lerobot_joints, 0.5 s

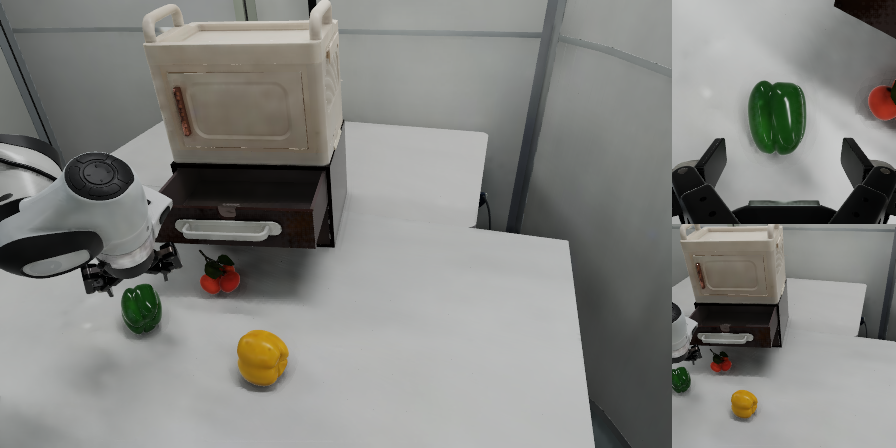R joints -7 -4 4 -134 43 140 -85, 560 45 119, 29 42 -86, 78 -62 -4, 88. Camera 144 -566 662, 74 38 -56, 43 -90 -5
{"j1.pos": -6.7, "j2.pos": -4.2, "j3.pos": 3.9, "j4.pos": -133.8, "j5.pos": 42.9, "j6.pos": 139.9, "j7.pos": -85.4, "grip.pos": 99}

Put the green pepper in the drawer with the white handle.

{"j1.pos": -6.4, "j2.pos": -6.5, "j3.pos": 4.1, "j4.pos": -136.2, "j5.pos": 42.1, "j6.pos": 141.0, "j7.pos": -86.8, "grip.pos": 100}
